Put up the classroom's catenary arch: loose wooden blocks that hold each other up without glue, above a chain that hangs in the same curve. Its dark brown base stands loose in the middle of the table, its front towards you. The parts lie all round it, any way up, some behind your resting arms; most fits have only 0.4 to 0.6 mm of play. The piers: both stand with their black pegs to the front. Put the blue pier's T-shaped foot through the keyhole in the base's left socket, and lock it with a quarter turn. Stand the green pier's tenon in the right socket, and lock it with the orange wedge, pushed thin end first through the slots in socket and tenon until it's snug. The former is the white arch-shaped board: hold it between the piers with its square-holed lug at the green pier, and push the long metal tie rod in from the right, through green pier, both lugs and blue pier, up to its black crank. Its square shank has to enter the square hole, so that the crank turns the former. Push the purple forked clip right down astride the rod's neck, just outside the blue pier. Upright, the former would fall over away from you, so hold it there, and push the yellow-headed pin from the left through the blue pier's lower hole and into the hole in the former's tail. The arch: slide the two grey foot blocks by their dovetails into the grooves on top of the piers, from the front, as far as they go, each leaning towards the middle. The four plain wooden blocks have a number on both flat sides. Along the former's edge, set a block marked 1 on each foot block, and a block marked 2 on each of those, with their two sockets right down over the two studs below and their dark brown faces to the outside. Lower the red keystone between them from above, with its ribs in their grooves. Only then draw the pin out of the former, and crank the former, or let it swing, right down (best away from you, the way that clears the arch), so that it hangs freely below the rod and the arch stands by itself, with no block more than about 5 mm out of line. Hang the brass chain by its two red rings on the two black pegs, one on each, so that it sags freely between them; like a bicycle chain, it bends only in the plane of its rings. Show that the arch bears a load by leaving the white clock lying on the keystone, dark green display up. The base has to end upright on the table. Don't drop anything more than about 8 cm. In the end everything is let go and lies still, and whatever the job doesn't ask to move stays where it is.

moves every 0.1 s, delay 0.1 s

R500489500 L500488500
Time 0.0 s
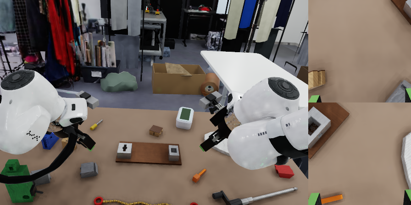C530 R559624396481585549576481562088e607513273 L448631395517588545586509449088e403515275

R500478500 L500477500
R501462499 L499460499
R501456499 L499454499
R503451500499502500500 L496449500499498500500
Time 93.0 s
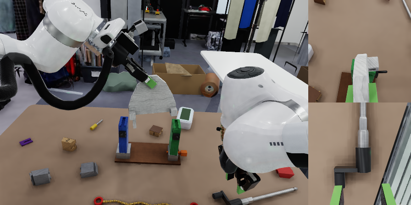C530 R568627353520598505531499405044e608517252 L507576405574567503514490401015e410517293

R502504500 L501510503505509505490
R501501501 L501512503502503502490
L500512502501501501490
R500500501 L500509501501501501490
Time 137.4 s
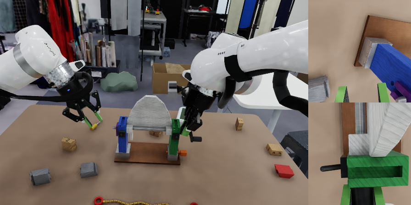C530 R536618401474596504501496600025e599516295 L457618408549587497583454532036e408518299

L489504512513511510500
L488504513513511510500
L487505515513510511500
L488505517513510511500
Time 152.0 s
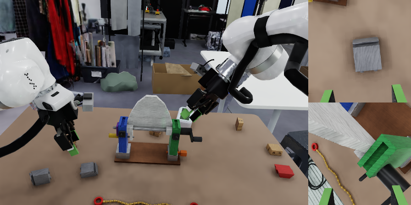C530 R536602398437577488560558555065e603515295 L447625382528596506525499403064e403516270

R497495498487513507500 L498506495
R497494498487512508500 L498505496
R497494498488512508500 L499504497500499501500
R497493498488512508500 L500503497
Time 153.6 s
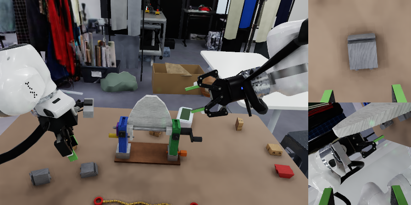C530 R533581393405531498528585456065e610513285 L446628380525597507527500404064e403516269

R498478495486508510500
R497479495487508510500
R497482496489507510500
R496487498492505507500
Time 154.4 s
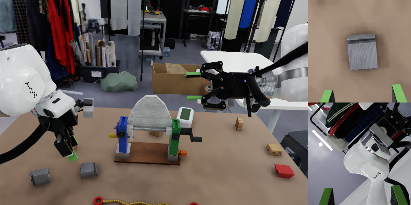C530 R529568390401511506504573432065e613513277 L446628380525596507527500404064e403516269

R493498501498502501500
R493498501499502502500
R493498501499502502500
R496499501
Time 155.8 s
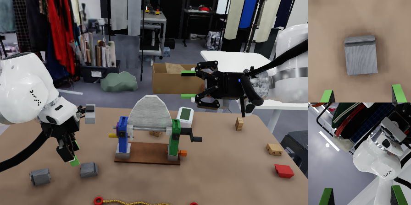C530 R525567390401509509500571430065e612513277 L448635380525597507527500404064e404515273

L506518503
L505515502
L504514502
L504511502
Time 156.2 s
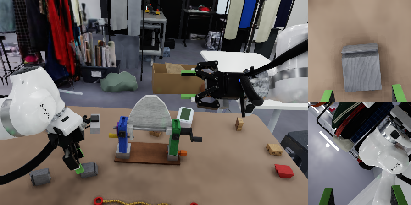C530 R525567390401509509500571430065e612513277 L450643381525597507527500404064e406515281

L503508501
L503507501
L503507501
L503507501
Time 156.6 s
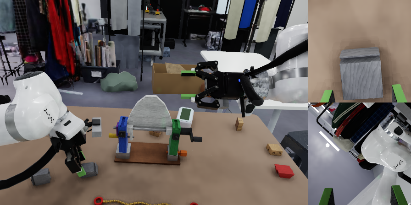C530 R525567390401509509500571430065e612513277 L451646381525597507527500404064e407516284

L503506501
L502505501
L502504501
L502502501
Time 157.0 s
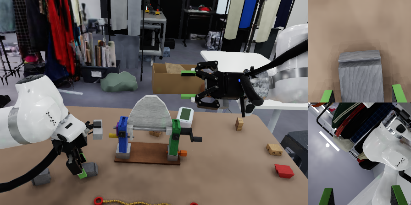C530 R525567390401509509500571430065e612513277 L451648381525597507527500404064e407516285

L502501501500501500460
L501501501500501500460
L501501501500500500460
L501501500500500500460
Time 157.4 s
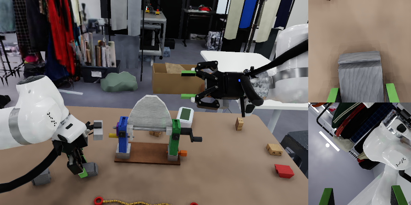C530 R525567390401509509500571430065e612513277 L451648382525597507526500404048e408516286

L500501500500500500460
L500501500500500500460
L500501500500500500460
L500488500
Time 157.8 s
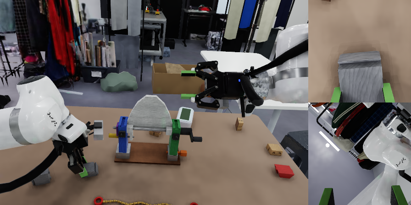C530 R525567390401509509500571430065e612513277 L452648382525596507527500404044e407516285

L500476500
L503459497496498498490
L505453494493495497490
L510459493489491495490
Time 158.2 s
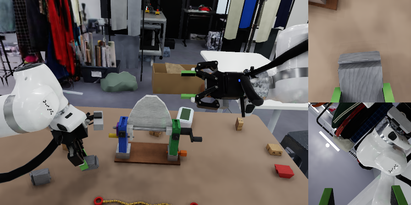C530 R525567390401509509500571430065e612513277 L453638381528596505529496404044e406515280

L513467491487489494490
L516475490486489493490
L515475492486489493490
L516477491486489493490
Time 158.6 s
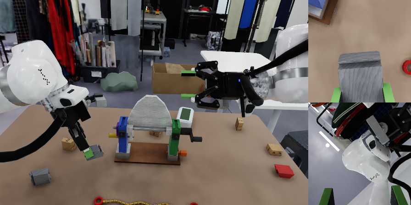C530 R525567390401509509500571430065e612513277 L459624378537593492543476413044e404515276

L515478492486488492490
L516479491486488492490
L515479491486489493490
L516479491486489493490
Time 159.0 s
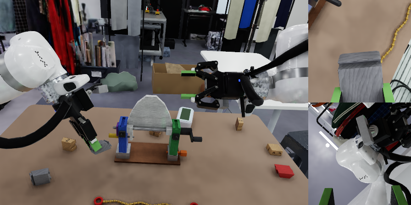C530 R525567390401509509500571430065e612513277 L466616374549585481553454429044e404515277

L516479492486488493490
L515480493486488492490
L515480494486489492490
L516480495486489492490
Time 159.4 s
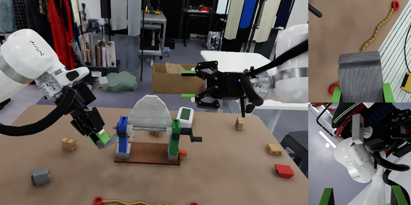C530 R525567390401509509500571430065e612513277 L473608371562574474558435451044e403515278

L516480496486489493490
L516479497486488493490
L515479498486488493490
L515480500487489492490
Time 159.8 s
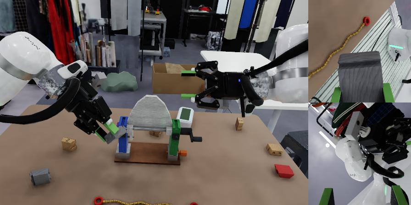C530 R525567390401509509500571430065e612513277 L479600370574562472557421476044e403515279

L515480500487489492490
L515480503486488493490
L516479504486488493490
L516478506487489492490
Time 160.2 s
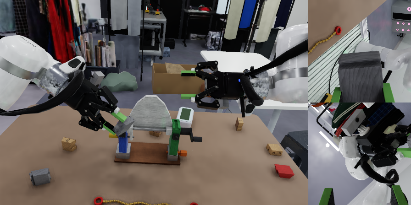C530 R525567390401509509500571430065e612513277 L486592371584548475550413503044e403515279

L515479507487489492490
L515480509486488493490
L515480511486488493490
L516479512487488493490
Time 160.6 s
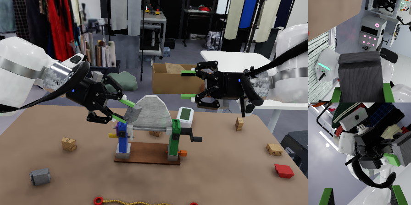C530 R525567390401509509500571430065e612513277 L492583375593533482537412529044e403515279

L515479513487488492490
L516479514487488492490
L516480513487489493490
L516479514487489493490
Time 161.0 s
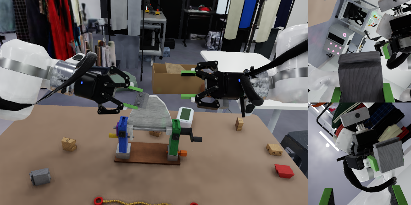C530 R525567390401509509500571430065e612513277 L498575382598520494520417552044e403515279

L516478514487488493490
L513480513488489493490
L512482510489490494490
L506490505495495497490
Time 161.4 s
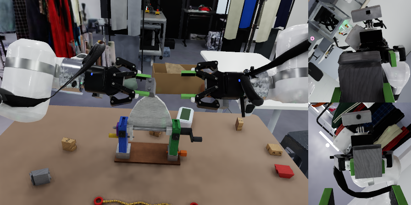C530 R525567390401509509500571430065e612513277 L504568388599511508503428569044e404515278

L503496500
L500498498
L499498499
L499498499
L499498498
L500498498
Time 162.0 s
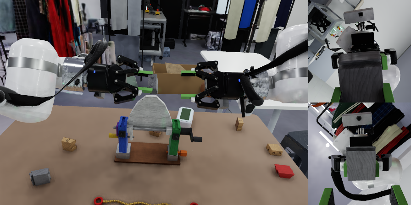C530 R525567390401509509500571430065e612513277 L505566389599509510499429571044e404515277

hold
hold
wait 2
R485502502
R473503503
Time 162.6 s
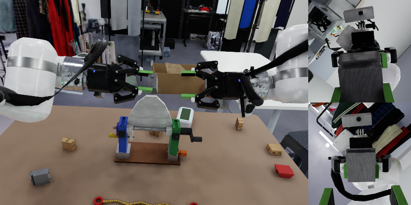C530 R525567390401508509500571430065e612513277 L505566389599509510500429571044e404515277

R468505505
R484503505
R491500504
R488501503
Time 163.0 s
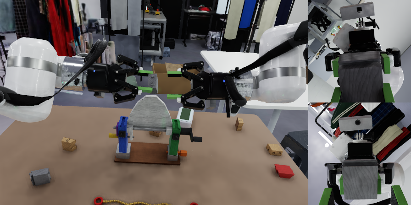C530 R515568391401508509500571430065e609513281 L505566389599509510500429571044e404515277

R483502502
R487503504
R492501503
R493500503
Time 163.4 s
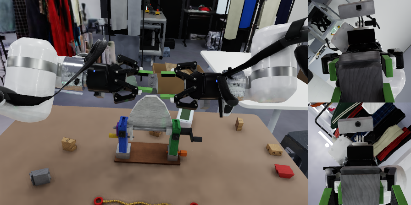C530 R511569392401508509500571430065e608513283 L505566389599509510500429571044e404515277

R491501502
R493501502
R494501502
R495501502
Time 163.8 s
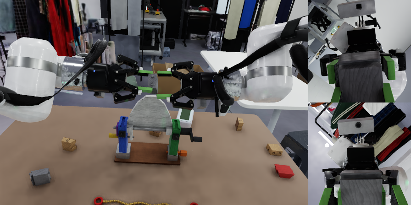C530 R508569392401508509500571430065e607513283 L505566389599509510500429571044e404515277

R495501502
R496501502
R498501502499500500460
R499501502499500500460
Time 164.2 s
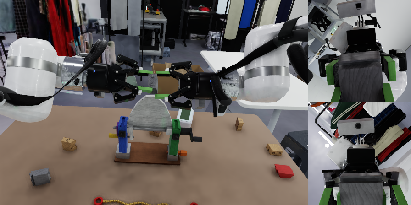C530 R507569392401508509500571430063e607513284 L505566389599509510500429571044e404515277

R499500501500500500460
R499499501500500500460
R499500500500499499460
R499500500500499499460
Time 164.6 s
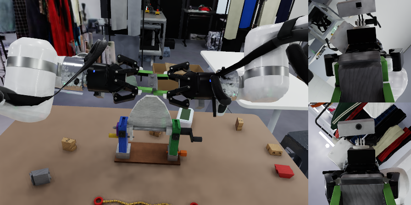C530 R507569392401508509500571429044e606513284 L505566389599509510500429571044e404515277

R499500500500500500460
hold
L501501500500500500514
L501500500500500500512
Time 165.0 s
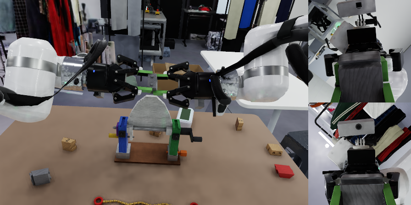C530 R506569392401508509500571429044e606513285 L505566389599509510499429571044e404515277

L501500500500500500512
L500500501500500500506
R502500501 L499500502
hold
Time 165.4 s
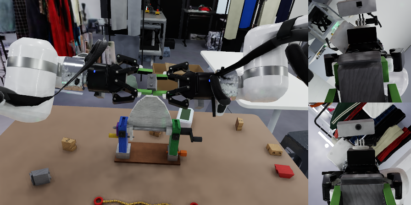C530 R506569392401509508500571429044e606513284 L506566388599509510500429571056e404515277

hold
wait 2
R502503500496500498490 L488499499
R503507499492500497490 L476498497
R505510499489500496490 L465501494497500502500
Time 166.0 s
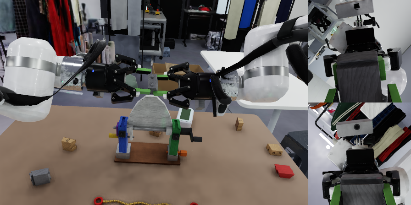C530 R507570392401510509500568427044e607513284 L503566389599509510499429571056e403515276

R505510498488500496490 L464505492495499504500
R505509499490500496490 L471506494496499505500
R506510499489501496490 L473511493492498508488
R507512499486502496490 L472518493488496511488
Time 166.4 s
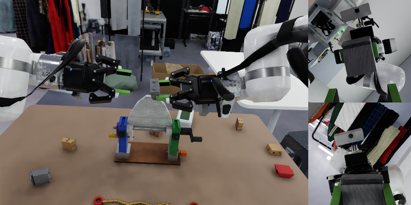C530 R509574392402516507503555417044e607513284 L489568387598516511502434575055e400516270

R505509498491501497490 L481513495492497508491
R506510497492501497490 L484513494492496508500
R509515497488501496490 L481520495488495511500
R512520496487501495490 L472523493488493513500
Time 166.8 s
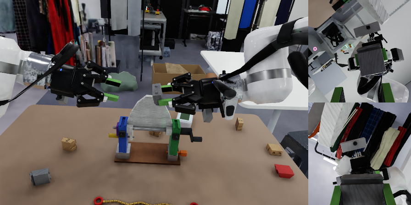C530 R511579391402521506503541409044e607513284 L481575386594531513505447585044e399516265

R512518496488501496490 L471521491489493511500
R508513497492501498490 L481517494492495507500
R508513497493501498490 L481515493493496507500
R510516497492501498490 L475517493492494508500
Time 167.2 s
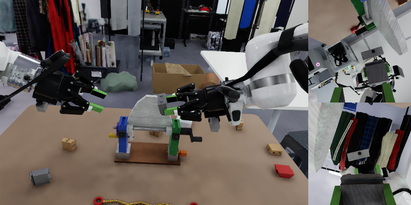C530 R516585389404526505502527404044e607513284 L471583384588545516504460592045e399517259

R511518496492500497490 L471518491492494509500
R511516496493500498490 L473517490493494507500
R510515496493501498490 L473518491492494507500
R511517494493501498490 L469520490492493508500
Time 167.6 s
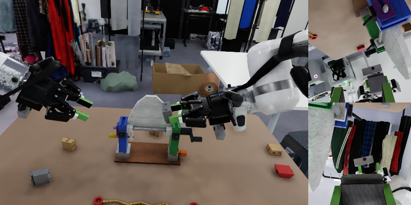C530 R520592388405530503501516401044e607513285 L460590381581557517499471596045e399518255

R507511496496500498490 L481511492495496505500
R506509497496500499490 L482510492496496504500
R507511497495501499490 L476515492494495506500
R511516495494501498490 L466520489494494508500
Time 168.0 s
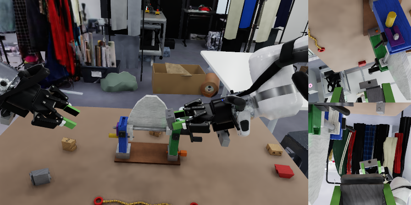C530 R523597386405532503500509400044e607513285 L450596378575564518494479598045e401519252

R508510497496500499490 L479510492496496504500
R504506501 L480511492496496504500
R502507504498500499490 L474515491494495505500
R503510506 L467518489494493507500
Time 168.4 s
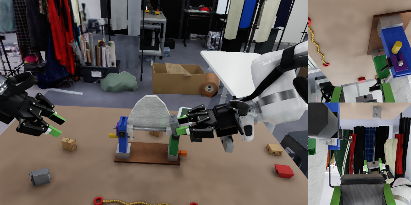C530 R526601385406533502499504400044e607514286 L440602375568571518488486598045e402520249

R502505504 L479511491496496504500
R502504505 L481511492496496504500
R502505505499499500490 L475515492495494505500
R502508506 L467519490495493506500
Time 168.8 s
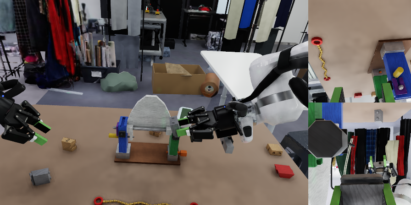C530 R526603387406534502499503400044e606514289 L430607372562577518481492598045e404521247

R501505504499500499490 L479512492497496504500
R501503503 L480513493496496504500
R501502503 L477516493495494505500
R501504503499500500490 L474518492496494505500
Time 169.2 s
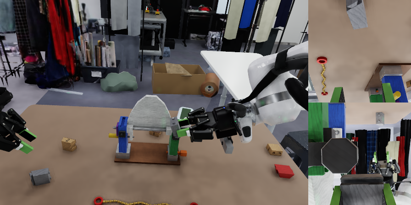C530 R527605389406534502499502400044e605514291 L419613370555582518474496597045e407521246

R501504504 L481514494497496504500
R501502503 L489508496498498503500
R500501502 L494509498498498502500
R500501501 L497512499
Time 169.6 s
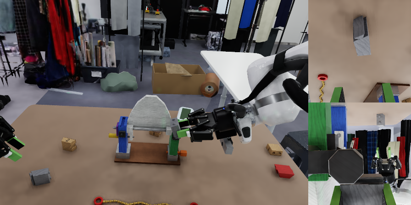C530 R527607389406534502498501400044e605515293 L413618368550585517469499595045e408521247

L497514500499498502500
R500501502 L498510500
R500501502 L499507500499499501500
R500501501 L499507499
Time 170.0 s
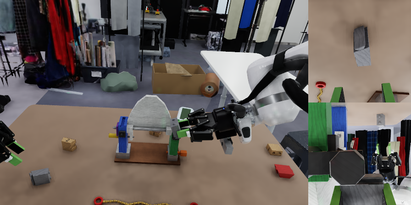C530 R527607390406534502498501400044e605515293 L412622367548586517467500595045e408520249

R500501500 L498508500499499501500
R500501501499500500490 L498508500500498502500
L499506500
L500503500
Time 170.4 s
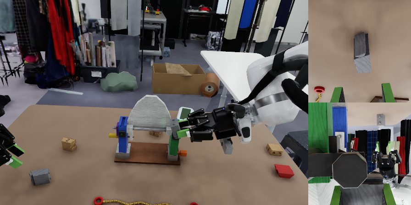C530 R527607390406534502499501400044e605515293 L411625367547587517466500594045e408520250

hold
hold
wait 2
R501500501 L506512502
R501501503500499501490 L513524504
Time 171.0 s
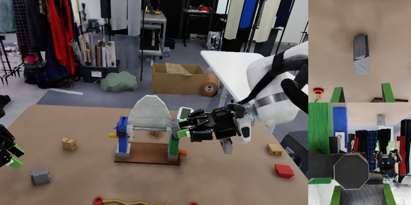C530 R527607390406534502499500400044e604515294 L411626367547587517466500594045e408520251

R501501504 L516531506
R501501504 L513525506
R500500502 L509517505
R500499501 L508514503
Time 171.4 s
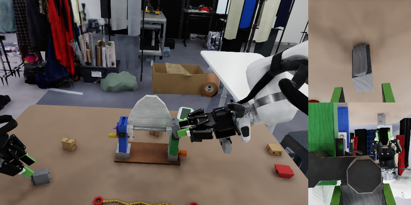C530 R528607392406533501499500400044e604515296 L417636369546587517465500594045e406518258

R500500501 L507512503
R500500502 L506510502
L504507502
R500501502 L503507501
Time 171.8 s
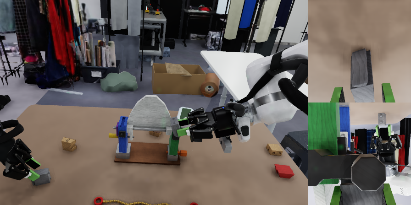C530 R528607392406533501499500400044e604515296 L419641370547587517465500594045e405517263

R500500502 L504506502
R500500502 L504506501
R501500503 L503505501
R501500505 L502504501
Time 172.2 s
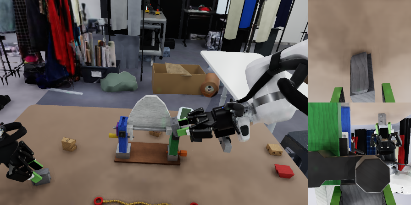C530 R528608393406533500500500400044e604516297 L420643370547587517465500594045e405516265

R500500505 L502503501
L502503501
L501502501500500499460
L501501501500500499460
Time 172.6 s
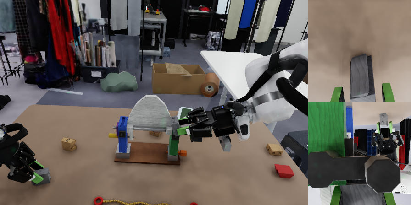C530 R528608394406533501499500400044e603516298 L421644370547587517465500594043e405516266

L500500501500500500460
L500500501500500500468
L500500500500500500475
L500500500500500500475
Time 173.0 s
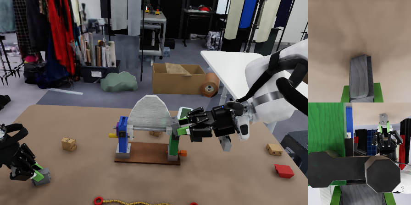C530 R528608394406533501499500400044e603516298 L421644371547587517465500594025e404516266

R499500500500501500514 L500500500500500500475
R499500501
R499500502
R501501503500500500496
